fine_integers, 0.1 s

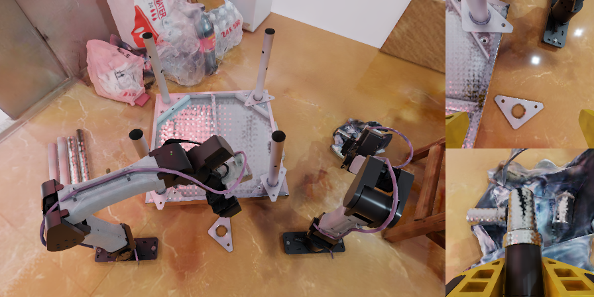R 327 -530 85, 63 -46 -63, -62 -79 -4, 26. L 104 -31 232, -6 -55 -83, -94 -25 24, 93. Camera -145 4 900, 51 -2 -86, -4 -100 0
32708,-52968,8513,24829,-8824,11990,2645,10413,-3131,23246,21198,-15115,3839,9315

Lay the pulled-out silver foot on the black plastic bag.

32162,-55174,6790,24159,-9119,11745,0,8975,-1792,19742,21128,-17497,2831,9396
